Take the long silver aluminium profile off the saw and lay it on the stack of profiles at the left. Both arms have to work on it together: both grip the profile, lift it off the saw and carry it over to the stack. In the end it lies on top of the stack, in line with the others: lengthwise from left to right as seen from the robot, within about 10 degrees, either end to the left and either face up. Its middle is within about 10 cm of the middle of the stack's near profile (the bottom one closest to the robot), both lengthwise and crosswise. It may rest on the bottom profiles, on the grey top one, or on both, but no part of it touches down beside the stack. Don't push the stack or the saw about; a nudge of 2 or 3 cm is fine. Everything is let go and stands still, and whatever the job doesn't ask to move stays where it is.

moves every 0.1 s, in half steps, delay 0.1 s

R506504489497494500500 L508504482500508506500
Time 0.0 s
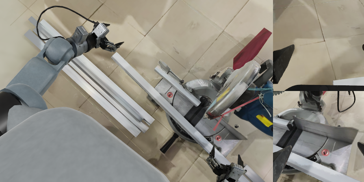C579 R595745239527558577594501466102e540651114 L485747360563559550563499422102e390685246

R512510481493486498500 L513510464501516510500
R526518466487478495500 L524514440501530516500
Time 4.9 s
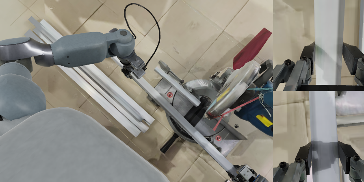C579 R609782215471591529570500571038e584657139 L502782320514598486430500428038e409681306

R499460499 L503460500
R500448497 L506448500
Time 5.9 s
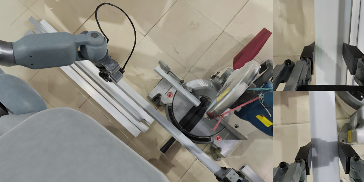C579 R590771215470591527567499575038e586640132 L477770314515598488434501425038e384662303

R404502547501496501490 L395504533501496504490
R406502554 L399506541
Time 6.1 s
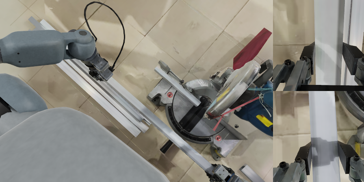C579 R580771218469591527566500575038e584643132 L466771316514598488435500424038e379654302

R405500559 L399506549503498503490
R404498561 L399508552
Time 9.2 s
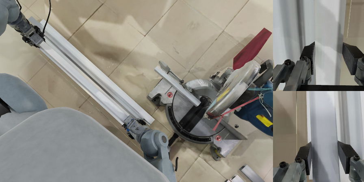C579 R496792265468590529566499575038e531697158 L383792363508599493435500424038e380656303

R497512497 L504512502
R499512499 L503512503
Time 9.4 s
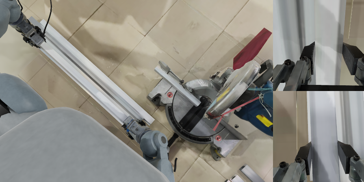C579 R496794265468590529566499575038e529697157 L383794363508599493434500425038e382658303

R501512499 L503514500
R500514500 L503514500e509502510
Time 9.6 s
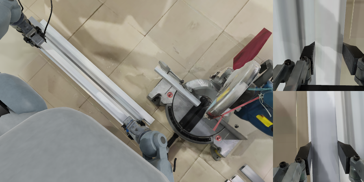C579 R496795265468590529566499575038e528697157 L383795363508599493434500425038e383659303

R501514501 L501514501e511502512
R499508501 L499508501
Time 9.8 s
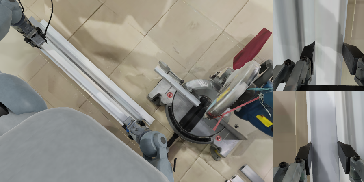C579 R496796265469590529566499575038e528697158 L383796363508599493434500425038e384660304

R500510500 L500508500
R500500500 L500500500
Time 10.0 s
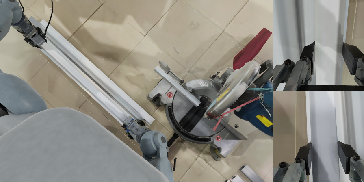C579 R496796265468590529566499575038e528697158 L383797364508599493434500425038e384660305

R500500500 L500500500
hold
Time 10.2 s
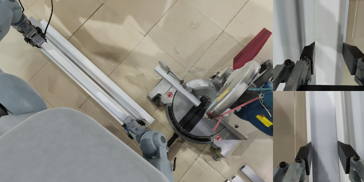C579 R496796266468590529566499575038e528697158 L383797364508599493434500425038e384660305

hold
hold
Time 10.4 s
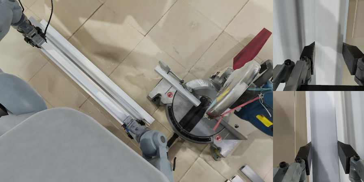C579 R496796266468590529566499575038e528697158 L383797364508599493434500425038e384660305

hold
R500500500500500500516 L501500499500500500517
R500500500501500501516 L501500499500500500517
R500500500501500501515 L500500500500500500515
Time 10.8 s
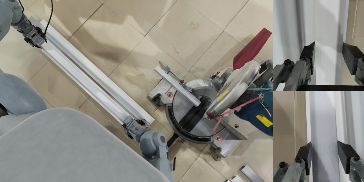C579 R495796266468590529566499575043e528698158 L383797364509599493434500425044e384660305

R503502497500500500506 L496500498500500500505
R504502499 L496500498
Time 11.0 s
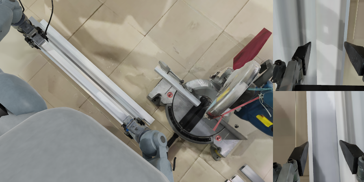C579 R495796266468590529566499575052e528697158 L383797364509599493434500425053e384660305

R503502497
R503502497
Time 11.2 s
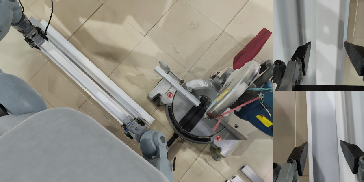C579 R495796266468590529566499575053e528697158 L383797364509599493434500425054e384660305

hold
R500492500 L499492501
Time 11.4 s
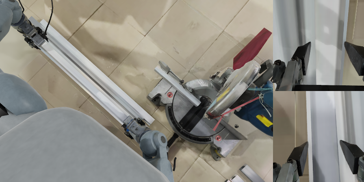C579 R495796266468590529566499575053e528697158 L383797364509599493434500425054e384660305

R500482500 L499482501
R506462500 L504462502
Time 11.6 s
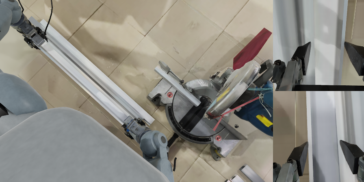C579 R496795265468590529566499575053e528697158 L383796364509599493434500425054e383659305

R511446501 L510448499
R530432500501500499523 L520436495500502500523
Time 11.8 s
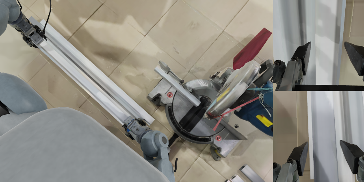C579 R496792265468590529566500575053e529697157 L383791364509599493435500424054e381654305

R547424498501500499523e508488476 L530432491500502500523
R560430497501500499537e502488476 L536438489500504500536
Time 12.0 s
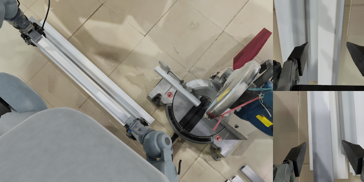C579 R500785264468590528566500575065e531696155 L384785364508599494435501424066e377647305

R558436498503502500525 L539444486497504500525
R548458499503502500521 L532464487497502500520
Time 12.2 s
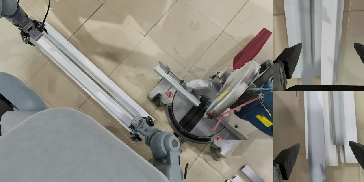C579 R505778263468590528566500575086e532695153 L387778364508599494435500424087e375640306

R533474500503500500510 L522480494500502500509
R514488501500500500505e482500498 L510494493
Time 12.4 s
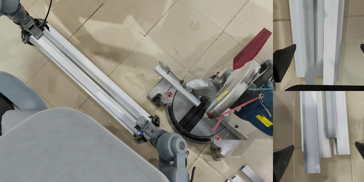C579 R510775263468590529566499575098e533694151 L390775363508599493435500424099e374636306

R504494502e474502502 L506498497
R494494503
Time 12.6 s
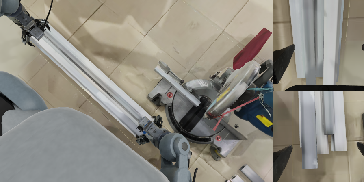C579 R512774263469590529566499575100e533694151 L391774363508599493434500425101e374635307

R499498501
R500496503
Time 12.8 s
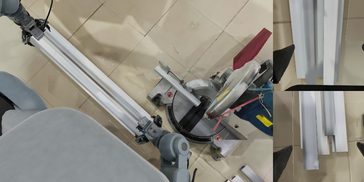C579 R511774263468590529567500575100e531694151 L391774362508599493434500425101e374635307

R500498503
R500498503
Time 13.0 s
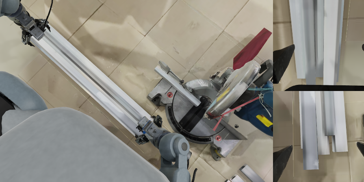C579 R511774263468590529566500575100e531694151 L391774362508599493434500425101e374635307

hold
hold
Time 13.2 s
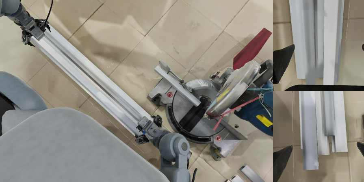C579 R511774263468590529566500575100e531694151 L391774362508599493434500425101e374635307

hold
hold
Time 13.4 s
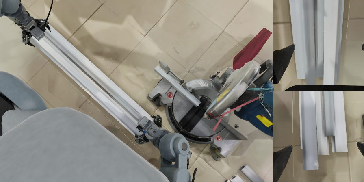C579 R511774263468590529566500575100e531694151 L391774362508599493434500425101e374635307

hold
hold
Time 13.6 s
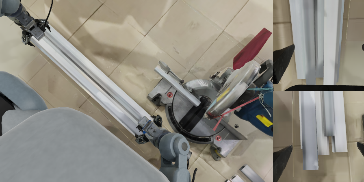C579 R511774263468590529566500575100e531694151 L391774362508599493434500425101e374635307

hold
hold
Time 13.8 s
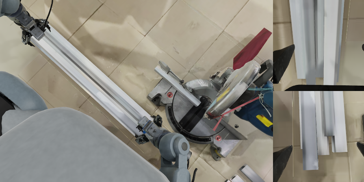C579 R511774263468590529566500575100e531694151 L391774362508599493434500425101e374635307

done
